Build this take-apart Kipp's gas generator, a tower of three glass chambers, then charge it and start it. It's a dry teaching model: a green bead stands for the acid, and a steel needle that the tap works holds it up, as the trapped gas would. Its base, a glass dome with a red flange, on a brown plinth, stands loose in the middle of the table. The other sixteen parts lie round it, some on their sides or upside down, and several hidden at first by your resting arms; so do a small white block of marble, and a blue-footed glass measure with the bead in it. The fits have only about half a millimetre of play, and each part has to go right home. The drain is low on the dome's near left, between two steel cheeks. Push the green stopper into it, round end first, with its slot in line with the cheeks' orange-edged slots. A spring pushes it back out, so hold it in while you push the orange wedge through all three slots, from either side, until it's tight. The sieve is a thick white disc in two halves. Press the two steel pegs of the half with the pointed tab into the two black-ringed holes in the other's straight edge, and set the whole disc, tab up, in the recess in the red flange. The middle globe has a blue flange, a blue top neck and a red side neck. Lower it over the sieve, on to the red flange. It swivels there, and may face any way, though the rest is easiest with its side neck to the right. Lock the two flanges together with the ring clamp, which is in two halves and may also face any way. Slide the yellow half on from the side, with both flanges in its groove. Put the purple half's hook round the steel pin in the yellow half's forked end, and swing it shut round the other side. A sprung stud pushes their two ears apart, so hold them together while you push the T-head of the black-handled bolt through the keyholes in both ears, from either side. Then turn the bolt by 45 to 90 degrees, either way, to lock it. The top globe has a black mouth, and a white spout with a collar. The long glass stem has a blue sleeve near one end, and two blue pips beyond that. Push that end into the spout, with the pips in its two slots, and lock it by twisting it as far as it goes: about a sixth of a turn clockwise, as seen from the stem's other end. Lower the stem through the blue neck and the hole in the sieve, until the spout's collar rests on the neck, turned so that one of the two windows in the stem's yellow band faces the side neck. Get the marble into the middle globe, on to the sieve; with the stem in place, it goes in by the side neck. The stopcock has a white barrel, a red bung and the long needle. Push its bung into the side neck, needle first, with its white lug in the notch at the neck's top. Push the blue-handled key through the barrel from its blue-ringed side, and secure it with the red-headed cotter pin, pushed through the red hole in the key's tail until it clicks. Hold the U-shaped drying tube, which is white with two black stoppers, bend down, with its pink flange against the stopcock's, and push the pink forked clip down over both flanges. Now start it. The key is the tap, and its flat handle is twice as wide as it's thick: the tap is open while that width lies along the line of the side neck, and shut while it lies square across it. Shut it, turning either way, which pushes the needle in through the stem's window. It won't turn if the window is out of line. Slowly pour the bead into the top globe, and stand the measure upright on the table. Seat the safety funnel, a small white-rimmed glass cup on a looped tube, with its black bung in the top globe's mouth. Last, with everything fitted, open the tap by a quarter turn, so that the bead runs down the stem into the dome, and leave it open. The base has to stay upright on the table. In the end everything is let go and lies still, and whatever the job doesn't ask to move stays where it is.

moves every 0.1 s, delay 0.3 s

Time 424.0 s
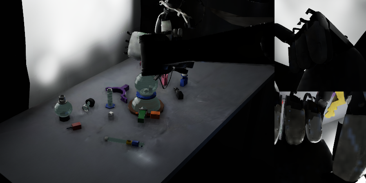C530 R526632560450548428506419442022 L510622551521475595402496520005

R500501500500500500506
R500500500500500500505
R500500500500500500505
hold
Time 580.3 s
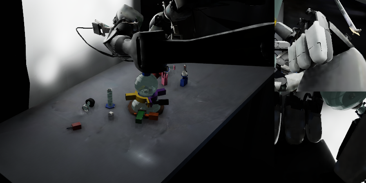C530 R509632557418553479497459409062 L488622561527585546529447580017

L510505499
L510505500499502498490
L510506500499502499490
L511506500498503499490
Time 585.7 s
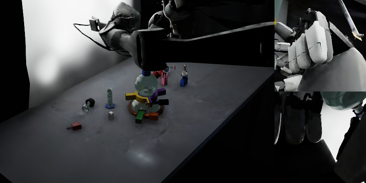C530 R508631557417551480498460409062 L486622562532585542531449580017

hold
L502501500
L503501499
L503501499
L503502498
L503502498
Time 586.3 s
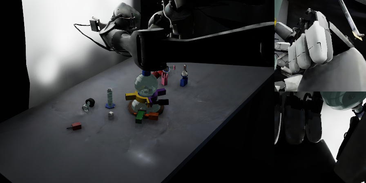C530 R508631557417551480498460409062 L486622562532585542531449580017

L503502499
L503501499
L503501499
L502501499
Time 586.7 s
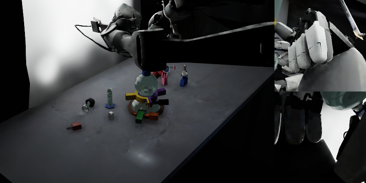C530 R508631557417551480498460409062 L487623562532585542531449580017

hold
hold
hold
L503500500498499501490
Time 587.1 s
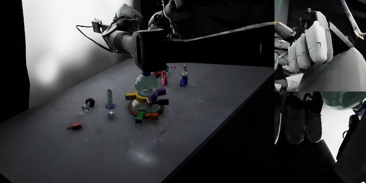C530 R508631557417551480497460409062 L488623562531585542531449581017

L504499499495498501490
L505499500497499501490
L504498500
L505501500502501499490
L506502500504502498490
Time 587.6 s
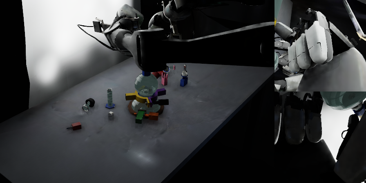C530 R508632557417552480497460408062 L488623561529588539530453583017

L507503500505503498490
L506503499504503498490
L507502499501502499490
L508501499498501500490
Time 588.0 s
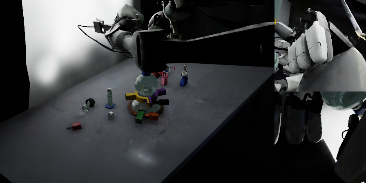C530 R508632557417552480497460408062 L488623561529585543530449581017

L507500500
L506499501
L503499501
L504499501
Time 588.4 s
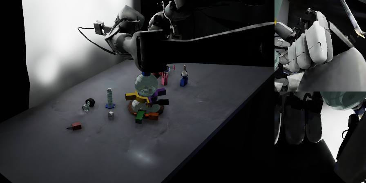C530 R508632557417552479498460409062 L490624561530586542530450581016

L504500501
L504500501
L503499501
L503499501
L503500501
L503500501
L502500501
L502499501
L502499501
L502500501
L502500500
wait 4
R499500500497499501490 L502501501502501499490
R499499501494498502490 L502502501504502498490
R499500501489496503490 L502502500505503498490
R500500503486495504490 L502502500505503499490
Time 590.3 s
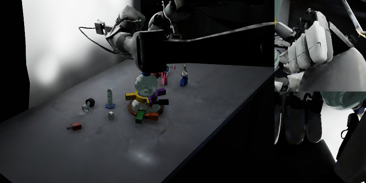C530 R508631557417551479498459409062 L490624561530585543530449581016

R500501504485495505490 L501502501505503499490
R501502505485495505490 L501502501505503498490
R501502505485496505490 L501502501505502498490
R500503505485496504490 L501503501505502499490
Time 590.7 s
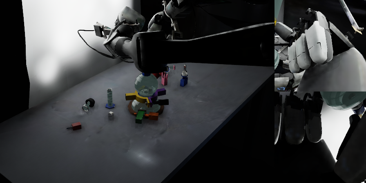C530 R508632557417543465506444417062 L490624560533581548531443576016

R500503504485496504490 L502503500504503499490
R500502504484496505490 L501502500504503499490
R500502504484496505490 L501501500505502499490
R499502505484497505490 L500502501505502499490
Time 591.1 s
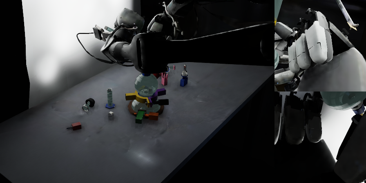C530 R508632557419530451516430430062 L490624560537577552532437571016

R498503503484497504490 L500503500505502499490
R498503502484496504490 L500502500505502499490
R497503502484497504490 L500502500505502499490
R497502502484498504490 L499502500505502499490
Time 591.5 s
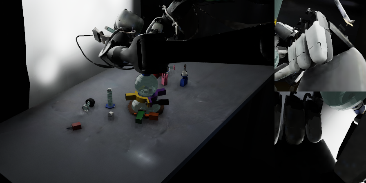C530 R508632557422514439527419447062 L490624560540572557532431565016

R497502501483497504490 L499502500504502499490
R497503501483497504490 L499503501504502500490
R496502501488500502490 L498502501503501500490
R496500499493502500490 L497501500
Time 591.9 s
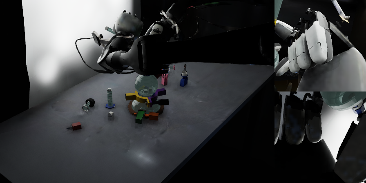C530 R509633557428498431535413466062 L491624560544567560533426559017

R497498499496502500490 L498499499
R497496499496502500490 L498498499
R497496499496502500490 L499498499
R498496499496502500490 L499498499
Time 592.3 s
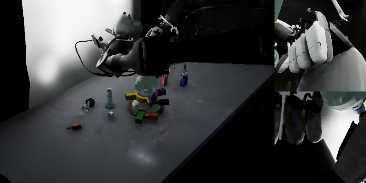C530 R509634557429492430537411473062 L491626561545566561532425558017

R498497500497502500490
R498498500
hold
hold
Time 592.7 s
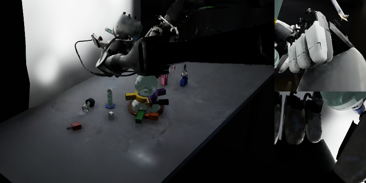C530 R509633557429490430537410475062 L491625560545566561533425557017

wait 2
R502506507503502499490 L500500500500500500524
R504512512505504496490 L501500500500500500524
R510522517511505493490 L502500500500501500517
R520532519517501489490 L494503501498498500511
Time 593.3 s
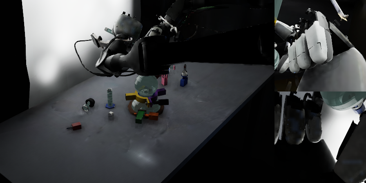C530 R508633556428490432536410476062 L490625560544566561533425557017

R518524510512498492490 L489503500498496500508
R518522507512496492490 L487493494499497501506
R519525509516496490490 L486483488499498501505
R522526510519494489490 L486477484498499501505
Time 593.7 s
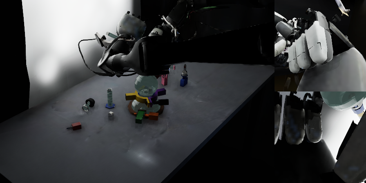C530 R510640565421504439525412461062 L494625561548564560534424555030

R521522510519493490490 L488475483497500502505
R520518510519491490490 L491480483493502503505
R520517509519490490490 L493484484490503504500
R518514507519489490490 L494490487488503505500
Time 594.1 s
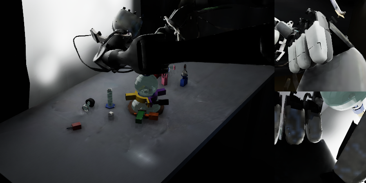C530 R515648570423525441517419444062 L490618556546568558536427558031

R517512506519488490490 L496493489487503505500
R516509506518488491490 L496497491486503505500
R515507507518488491490 L496499492486503505500
R514505509518488491490 L495501493487502505500
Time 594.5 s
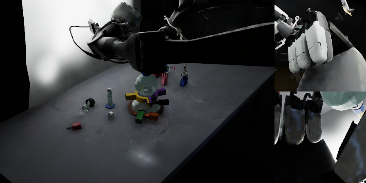C530 R521653574433546442516432428062 L490617551545580540545441568031

R514503510519489490490 L495503493486501505500
R512500510519489490490 L494505493485501504500
R511498509518488490490 L494505494486501504500
R509495509518488491490 L492504495486499505500
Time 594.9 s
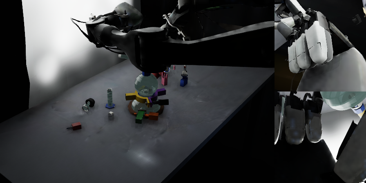C530 R525654579445564447519447417062 L490620546540590518552462576031

R509493510518488491490 L491505494485498505500
R508491510519488491490 L490504495486498505500
R507489511519489490490 L490504495486497504500
R506486510519489490490 L490504495485496504500
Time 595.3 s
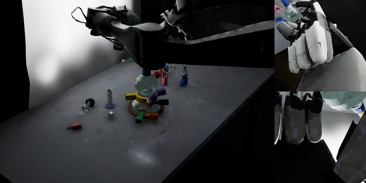C530 R528652582459579455526463411062 L486624542534594496553485583031

R505484509519490491490 L490503495485496504500
R504482508518490491490 L492502497486497504500
R503483507516491492490 L495502499488497503500
R503485506513493494490 L497501501491498502500
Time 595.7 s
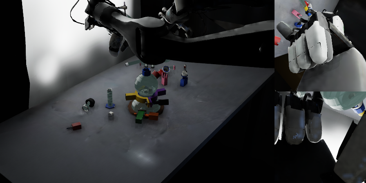C530 R529648586472591469535480409062 L482627538528593476549508587031

R503487505511495494490 L499501501493499502500
R503489505510496494490 L499502501494499502500
R502489505510496495490 L499502501495499501500
R502489505509496496490 L499502500495498501500
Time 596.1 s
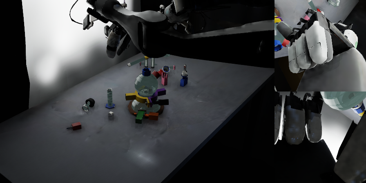C530 R529643587481596480542490410062 L480628536525589463546523586031

R503489505509496496490 L499502500495498501500
R503489505509497495490 L499502500495499501500
R503492504507498496490
R502494503505498497490
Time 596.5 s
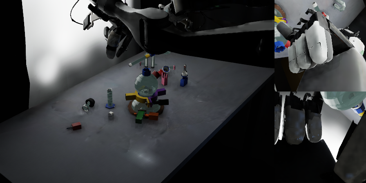C530 R529641588485598486545495411062 L479629536524587457544530585031

R503495504505499498490
R503495504505499498490
R504496504504499498490
R504496505504499497490
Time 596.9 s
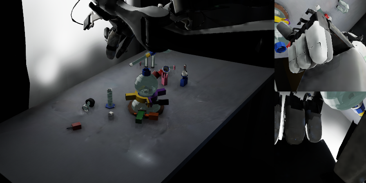C530 R529640588487598489546496412062 L479629536524586454543533584031

R503497503503499498490
R501498502
hold
hold
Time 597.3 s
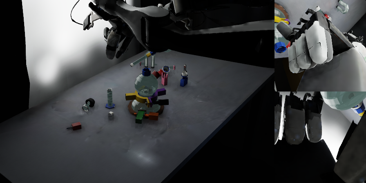C530 R530639588488599492547498412062 L479629536524586454543533584031

R500490502507497497490
R500479503513494494490
R497472500516493493490
R495471496515492493490
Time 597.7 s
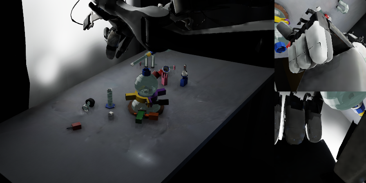C530 R530638589491599495548500413062 L479629536524586454543533584031

R494470493515492493490
R495469492515493493490
R494467490516493493490
R494466488516493493490
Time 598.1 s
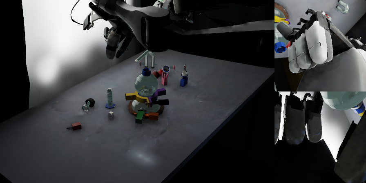C530 R530626590502599517558513419062 L479629536524586454543533584031

R494466485515492492490
R494465483515492492490
R493465480515493492490
R493465478515493492490
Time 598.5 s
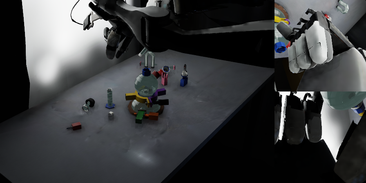C530 R529613587511591539567522429062 L479629536524586454543533584031

R492466474514492492490
R491467471514491492490
R490469468513490491490
R489471467513490490490
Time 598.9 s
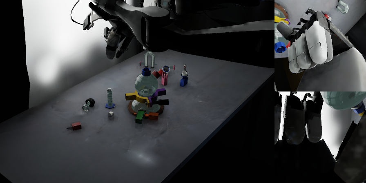C530 R528600580518579558576526441062 L479629536524586454543533584031

R487476465511489491490
R486480464510489491490
R490488474506492494490
R488492473505491494490
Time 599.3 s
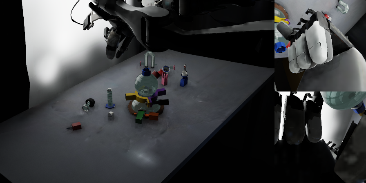C530 R524588569521564574587523456062 L479629536524586454543533584031

R486492469506488491490
R488494475504490494490
R486499472503489494490
R484502468504488491490
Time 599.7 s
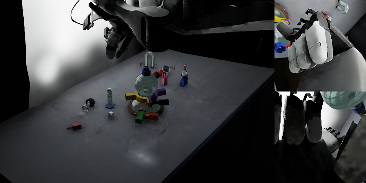C530 R521584560519555581593516468062 L479629536524586454543533584031

R487503473502490493490
R486507471501489494490
R486509469501487492490
R488509473501489493490
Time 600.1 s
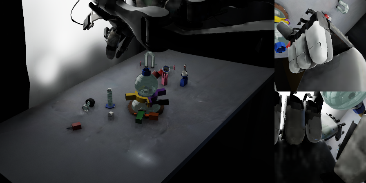C530 R515584549512551585598508481062 L479629536524586454543533584031

R489511475500490495490
R490511478499491495490
R492511481499492495490
R494509484500494496490
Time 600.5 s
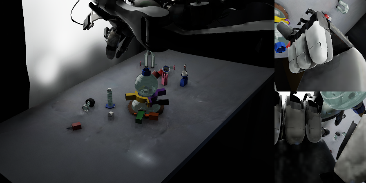C530 R511587540505549587600500495062 L479629536524586454543533584031

R496505490500496498490
R497506493
R497507495500498499490
R497508495
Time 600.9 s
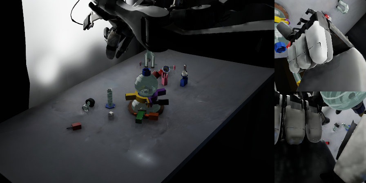C530 R509591535500551586600495503062 L479629536524586454543533584031

R497508496500498499490
R498507496
R498507497500498499490
R498506497
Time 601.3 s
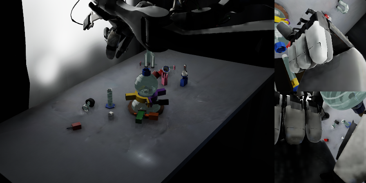C530 R508593533499551586600494505062 L479629536524586454543533584031

R498503498
hold
hold
hold
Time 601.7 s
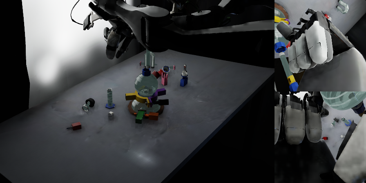C530 R508595532498551586600493507062 L479629536524586454543533584031

hold
R500497500502499501490
R501495500503498502490
R501493500503498502490
R501494499502498502490
R501503500
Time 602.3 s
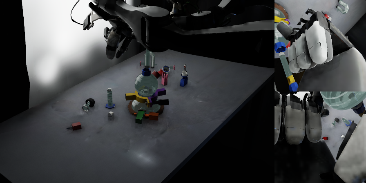C530 R507594532496550587600494508062 L479629536524586454543533584031

R500511500
R500519500
R500523500
R500524500
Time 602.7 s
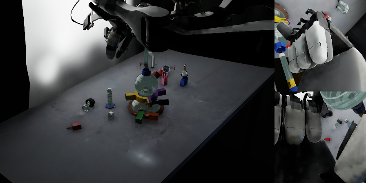C530 R507594531493548588600497509062 L479629536524586454543533584031

R501525501
R500515501
R500514500
R500513500
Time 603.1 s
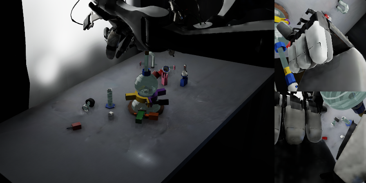C530 R507603531494548587600496509062 L479629536524586454543533584031

R500515500
R500510500
R500509500
R500506500
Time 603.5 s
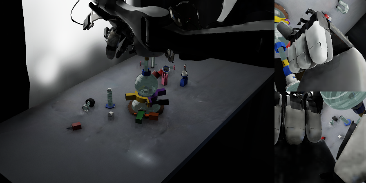C530 R507608531494548588599496509062 L479629536524586454543533584031

R500508500
R500509500
R500509500
R500508500
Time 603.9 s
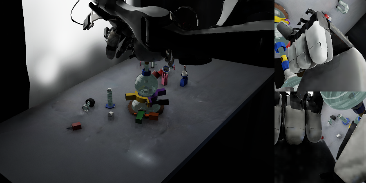C530 R507611531494548588599496509062 L479629536524586454543533584031

R500505500
hold
hold
hold
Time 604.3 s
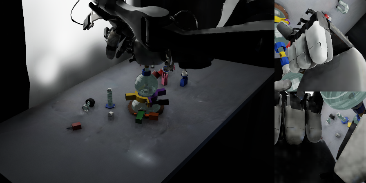C530 R507614531494548588599496509062 L479629536524586454543533584031

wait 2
R501497501500501500490
R501494501500503500490
R500499500
R499505499
R500511499
R501513500
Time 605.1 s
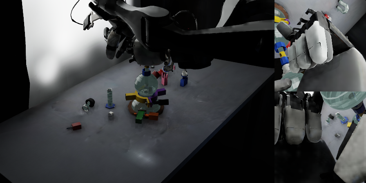C530 R507613531495548588600496508062 L479629536524586454543533584031

R501513500
R500512500
R500509500
R500508500
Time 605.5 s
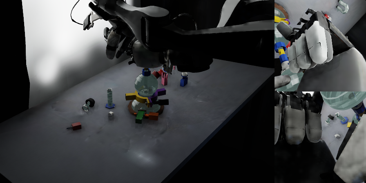C530 R508617532496548588600496507062 L479629536524586454543533584031

R501506500
R501504500
R500503500
R500503499
